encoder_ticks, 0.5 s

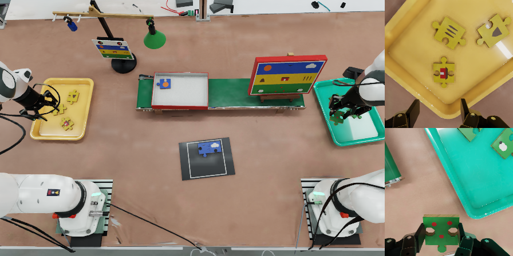R joints 23 -26 -30 -159 -12 124 24, 309 -538 165, -19 6 -98, -31 -95 0, 51. L joints 0 -6 26 -149 -3 131 -17, 349 677 130, -15 -14 -98, 71 -70 0, 62. Camera -39 29 1042, 32 3 -95, -1 -100 -3
2313,1750,1712,238,1913,3462,2322,51,2043,1984,2347,358,2012,3544,1851,62

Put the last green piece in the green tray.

2290,1793,1606,242,1826,3500,2135,11,2043,1984,2346,358,2012,3544,1851,61
